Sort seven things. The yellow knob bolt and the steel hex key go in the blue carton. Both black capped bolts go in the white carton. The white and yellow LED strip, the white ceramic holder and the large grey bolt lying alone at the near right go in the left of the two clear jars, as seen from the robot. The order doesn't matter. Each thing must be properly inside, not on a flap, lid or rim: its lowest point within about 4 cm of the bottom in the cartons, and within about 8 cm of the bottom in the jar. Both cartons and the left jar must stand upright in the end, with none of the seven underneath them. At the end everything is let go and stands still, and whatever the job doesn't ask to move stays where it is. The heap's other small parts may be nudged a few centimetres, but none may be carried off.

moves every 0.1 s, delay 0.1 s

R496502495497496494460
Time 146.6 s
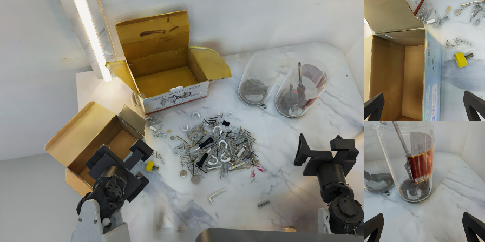C568 R581709323503535594600502496089e571699164 L458709305502582558574537444089e462700171

R491504492494491489460
R490504489492489486460 Le522500503
R492503489493489485476 Le526500503
R491502490493488486492 L503500500
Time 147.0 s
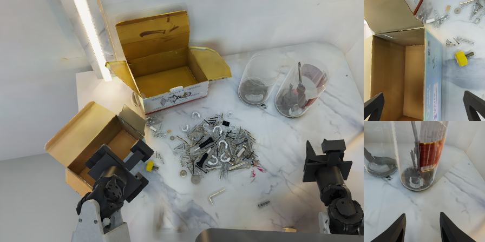C568 R579711320501544590599487506035e580698163 L458709305502582558573538444089e464700171

R490504489492488486500
R491503490493489486500 L498500500
R490502491493489486500
R490503491493489486500 L505498501498507504460e497503506
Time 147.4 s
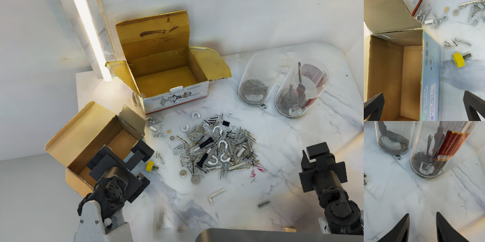C568 R575713314497555583592469523030e596695163 L459709305502582558574537444089e467700172

R492501492493489486500 L512496501496515507460e483505511
R493501493493489486500 L514493503496518508470
R492501493493488486500 L511493504496518508490
R492501493494488485500e514500515 L509496504498518510500
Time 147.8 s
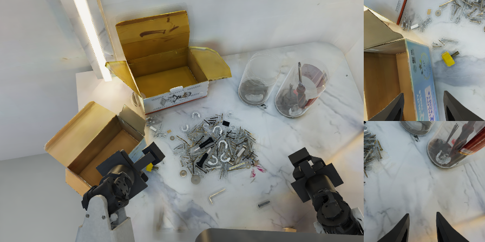C568 R571716309497566575580457541030e611692167 L464709304506585552559538429045e461701175

R493501494494489485500e483509503 L511499504499518511500e476502510
R491503492493491486500 L511503502499518511500e477500507
R485506488491490487500 L509506502500517511500
R485507487492486488500e493505505 L510509502500518510500
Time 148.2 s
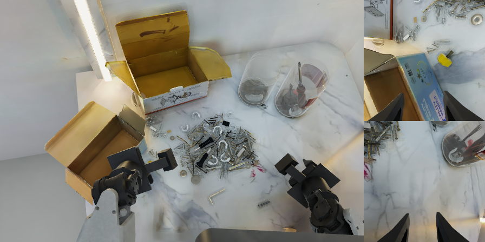C568 R570717306501573569564447555030e612692170 L468708305506587550537544418044e451702179

R486506489493484490500e511499510 L507509502499518510500
R489506490495483492500 L507510503499518510500
R491506491496483493500 L507510504498518509500
R492507489495482492500e514495507 L505511503497518509500e466496518
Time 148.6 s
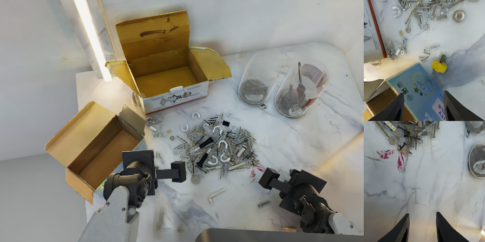C568 R563721299497581559541447574030e614692172 L473712305508588547505546411044e438701183

R491507489495482492500e505499504 L503510504497518509500e465495520
R488508489495483494500 L501511503494518509500
R486510487495483494500 L500512504492516509500
R490510488495482493500e512497511 L500511505492516509500
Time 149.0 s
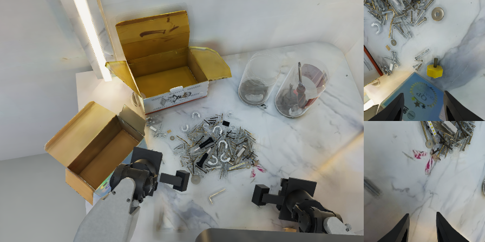C568 R558724293491586551516451586030e619690174 L475717306508592538477539411044e427700191

R494508491496483492500e509498512 L499510505492516509500e473495534
R496504497498491496500 L496505505495509505500e476494524
R493505496497491497500 L493504506496508506500
R494507493496489496500 L494506505496509507500
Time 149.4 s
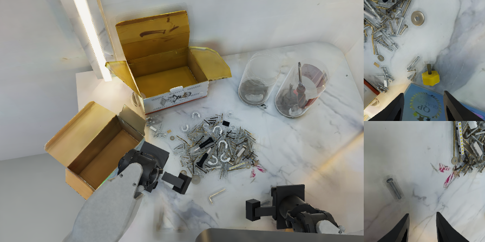C568 R554727289488589545495455589030e624689178 L475721307505596528457527414044e418698203

R495506495497489495500 L498508502495510506500
R498503499498494497500 L499504502497505503500e481492517
R498503500498495498500 L498502503498504503500e478490518
R497504498498494498500 L493502503498505504500
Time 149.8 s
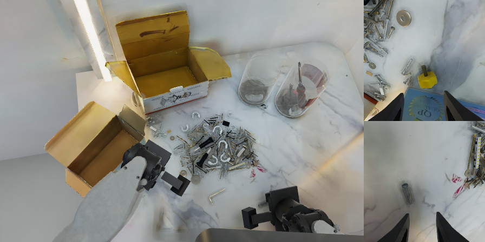C568 R552729286488591540482459589030e627688181 L475724306501598521447519417044e414697209

R497504497498493497500 L495503504497506504500
R497504497498493497500 L498504502497506504500e486492518
R497504498498493497500 L500504503497506504500e483490520
R498503499499495498500 L496502503498505504500
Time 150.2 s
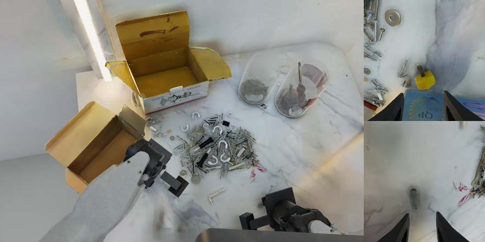C568 R551730284487592536473462588030e628688183 L475726306498599517439512422044e409694214

R500501501 L493499506
R501500502 L498499502e496497504
Le497498503
hold
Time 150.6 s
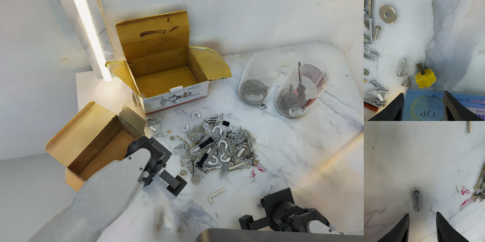C568 R550731284487593535470463588030e629688184 L473726308496598517437510423044e406692218

hold
hold
hold
hold
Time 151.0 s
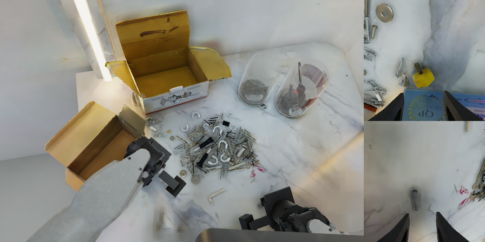C568 R550731284487593535469463588030e629688185 L473726307495599517437510423044e405691218

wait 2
R499501500497502499500 L501503501
R499503499494504498500 L500506501
R498502502495505498500 L500508501e490493506
R496500503495505499500 L499509501e487491508
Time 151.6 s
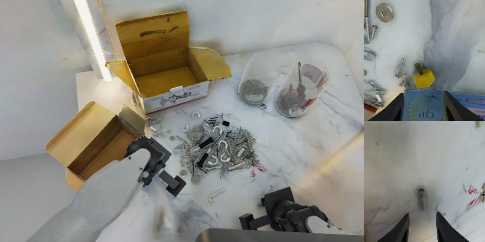C568 R552732283491595529471469591030e628689187 L474727308496599517437510423044e405691219

R496500501496504500500 L496505501
R497501502497504500500 L494504504
R498502500495505499500 L498506503e491493507
R497502501494505498500e496505516 L498508502e489491508
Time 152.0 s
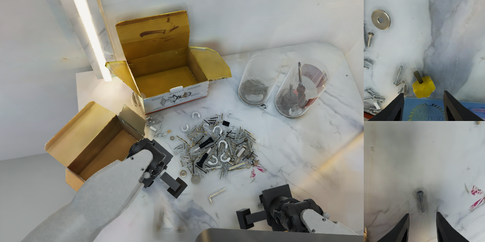C568 R551733283494597523476476594030e625692190 L474730307496599516436510423044e402689221

R496501503495505499500e497504518 L495507502
R499500505497503499500 L495505503
R500502503497503499500 L498506502
R498505500496504499500 L499507501e492493507
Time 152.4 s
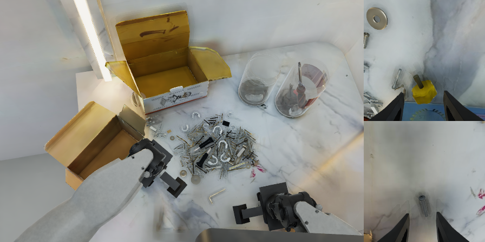C568 R550734283497599516481484597030e624693195 L474732308496599516436510423044e400687223

R497506501496505499500 L499508501e490492508
R497506502496504499500e496504511 L496507502
R497504501497503499500e499502510 L495504504
R499503503 L498502502
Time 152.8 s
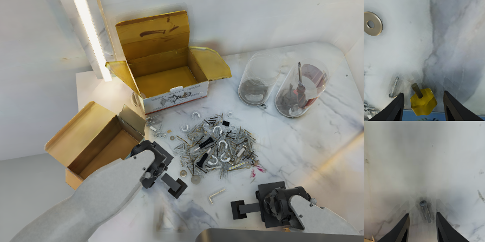C568 R550736283499599510486490598030e622695197 L474735308496599516436509424044e398686225

R500504502 Le493494506
R500506501 Le491492508
R499507500 L496499502
R499507500 L498500501
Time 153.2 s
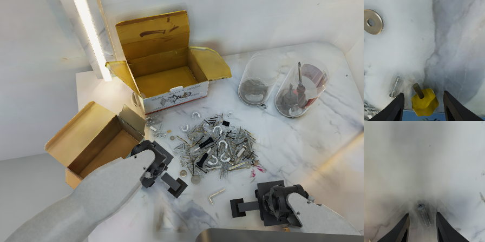C568 R550738284500600509487491599030e622695199 L474735308496599516436510424044e396684226

R499507500
R500500500 L500500500
L500500500
hold
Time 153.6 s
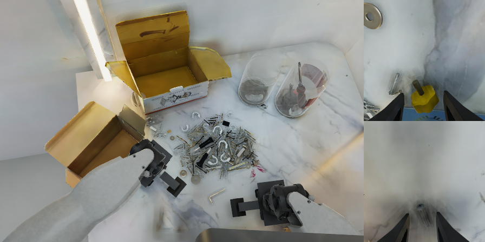C568 R550738284499600509487491599030e622695199 L473735309495599516437510423044e396684226

hold
R500502500 L499502500
R500503499 L499505501
R500503498499500500495 L499505500500499500495
R500503498499500500495 L500502499500499500495
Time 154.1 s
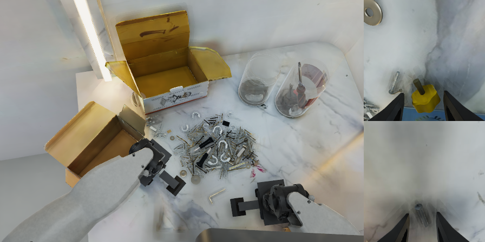C568 R550738284499600510487490599030e622695199 L473736310495598517437510423044e396684227

R500502499499500500492 L501500499500500500492e497497503
R500502500500500500492 L502500499500500500492e497497503
R500502501500500500492 L500500500500500500492
R500502501501500500492 L500499501500500500492
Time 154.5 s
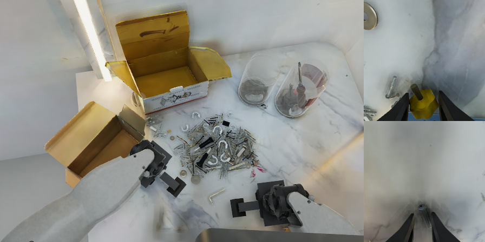C568 R550738284499600508487492599018e622695199 L473737309495599516437509423032e395683227

R500502501501500500493 L501500499500501500492
R500502501500500500494 L501500499500501500492
R500502501500500500495 L499500500500500500495
R500501502501500500495 L500500500500500500495
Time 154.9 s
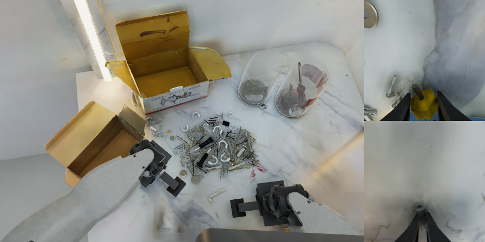C568 R550738283499600508487492599007e622695199 L473737309495599516437510423029e395683227

R500501502501500500495 L500500500500500500506
hold
hold
R500501500500500500506
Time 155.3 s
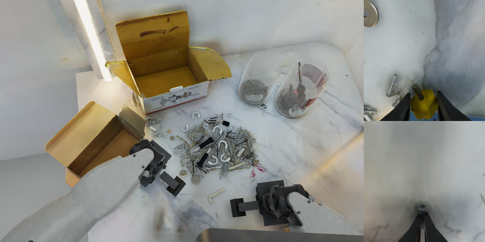C568 R550738284499600509487491599005e622695198 L473737309495599516437510423029e394682227

R500478501507500501500 L502477496505501496500
R500455502515500502500 L503455493510502492500
R499463497510500502500 L500465494507501495500
R501486496 L496492493
R503500498 L498505497
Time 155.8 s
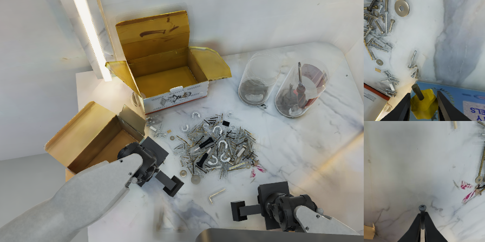C568 R549727284497597522487477596005e624693196 L473723309503596527437522426029e389678225

R501498498 L502503497
R500498498 L502502498
R500498498 L502502499
L502501499
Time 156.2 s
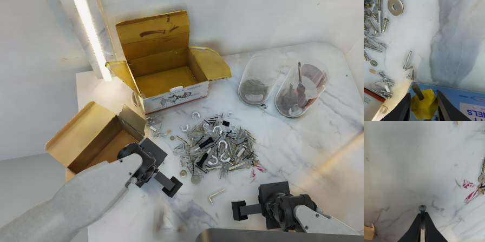C568 R549728284498598522487478597005e624693196 L472724309502597526437521425029e389678225

hold
hold
hold
R499488520506503501500 L497481500503501496500
R498475540511506501500 L494461501505502492500
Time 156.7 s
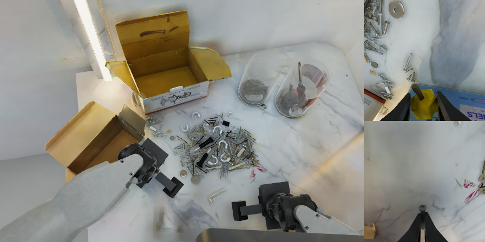C568 R549728285498597522488478597005e624694197 L474724308504597525438522425029e388677224

R496468552515508501500 L481456503502502493500
R494464556516509502500e466519518 L466465505498501497500
R493471546513507502500e462519510 L463481507496501500500
R492477536510506502500 L464492506496501502500
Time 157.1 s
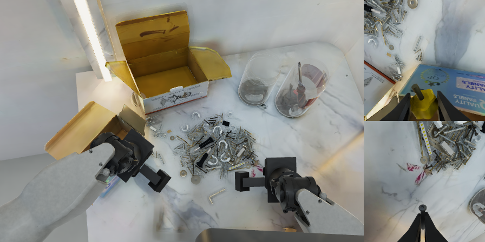C568 R551717301502592539497461592005e620696203 L469710309513596526439528426029e381669223

R490481530508505502500 L467500502494500501500
R495486522506503501500e472511503 L478501501496500501500
R497485524507503500500e466512500 L478500504497500501500
R494484526508504501500 L473498505496500501500
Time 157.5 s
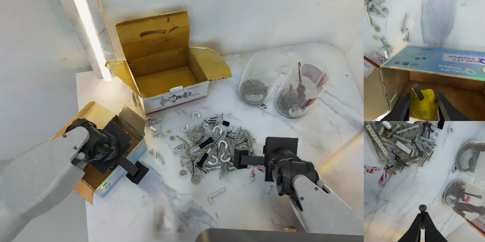C568 R552708315506586551504448586005e608702207 L456708311512597519439523424029e374660223

R489484528508504502500 L466498506494500501500
R495486522506503501500e470508505 L474499506497500502500
R499483525508504500500e465509504 L490500502
R494483527509506501500
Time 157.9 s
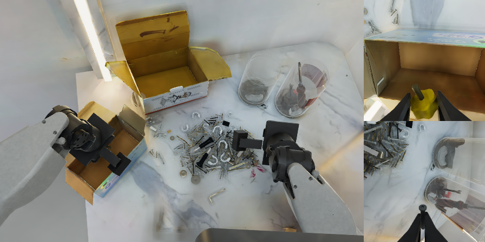C568 R551702325509580559509440579005e598705210 L446707315511598514439518423029e371655223

R490484528509505501500 Le497495502
R494480533508503500500e468505518 Le497494503
R497477536507501500500e467503522
R494480532505500501500 L498497503
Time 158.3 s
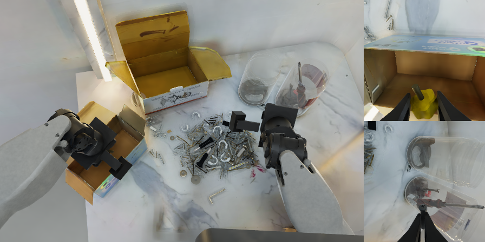C568 R551697336514573567513432572005e588707214 L447709312512599512438517423029e371654223

R493488519 L499498503
R496490517500497501500 L499499501
R497491517499495500500e493498518
R498491518500496500500e493498517
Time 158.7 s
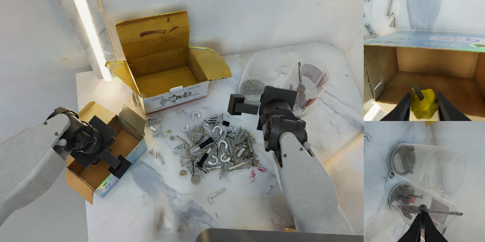C568 R549692343511572569511430571005e583707221 L447708313511599513438517423029e370654223

R499490516500497500500
R495492512500496501500
R496494510500497501500
R497495509
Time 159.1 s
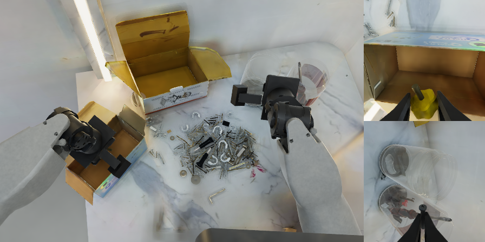C568 R549690348508572569508431572005e583706227 L446708313511599513438517423029e370653223

R498495509500498500500
R498494510500497500500
R498494509
R499496506
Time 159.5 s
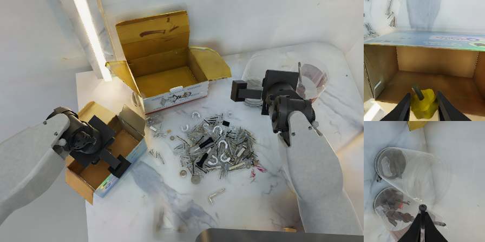C568 R549689351506573569506431572005e583706229 L447708313511598513438517423029e370653223

R499497503
R498499502
R498499502
R498498502
R498498501
R499498501
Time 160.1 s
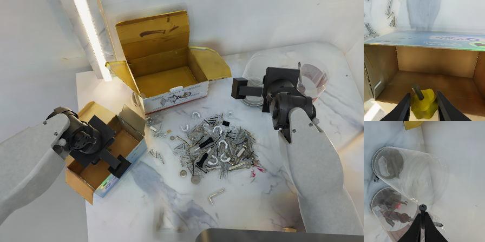C568 R549688352506572569506431572005e583705231 L447708313511598513438517423029e370653223

hold
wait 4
R498504514494500500500
R497506529488501501500
R498501533490502501500
